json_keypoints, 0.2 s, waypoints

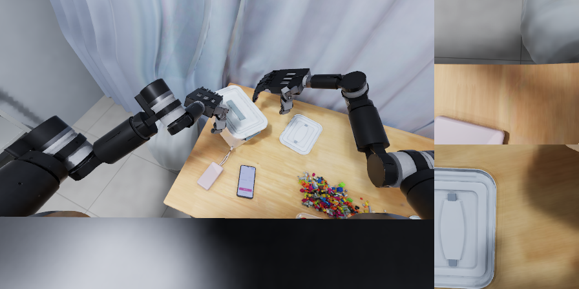R 707 -282 244, -35 61 -71, 87 -8 -49, 117, tips -36 84 169, 61 209 226, 65 237 201, 61 255 169. L 583 35 263, -2 -70 -71, -70 -50 51, 114, tips -30 -93 164, 36 -212 209, 42 -241 184, 40 -258 152. Base. Camera 114 1 914, 50 1 -86, 1 -100 0
{"right": {"points": [749.4, -355.8, 329.4, 647.9, -277.2, 278.3, 766.5, -287.5, 210.5], "thumb": [-36.0, 83.9, 168.8], "index": [60.7, 208.5, 225.7], "middle": [65.3, 237.1, 201.2], "ring": [61.1, 255.4, 168.6]}, "left": {"points": [584.9, 119.3, 348.0, 536.2, 1.5, 296.8, 629.6, 68.5, 228.5], "thumb": [-30.1, -92.9, 163.7], "index": [35.9, -211.9, 208.8], "middle": [41.9, -240.8, 184.5], "ring": [39.8, -258.0, 151.9]}, "base": [0.0, 0.0, 0.000]}

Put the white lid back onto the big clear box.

{"right": {"points": [772.3, -354.6, 323.8, 667.9, -279.3, 273.6, 786.5, -285.1, 205.2], "thumb": [-35.8, 84.4, 168.1], "index": [63.3, 208.8, 225.8], "middle": [64.0, 236.8, 201.1], "ring": [60.0, 255.1, 168.5]}, "left": {"points": [594.9, 114.4, 343.0, 546.4, -3.4, 291.7, 639.6, 63.5, 223.5], "thumb": [-30.2, -92.9, 163.7], "index": [41.1, -213.0, 209.1], "middle": [41.2, -240.4, 184.3], "ring": [39.4, -257.8, 151.8]}, "base": [0.4, -0.3, -0.001]}
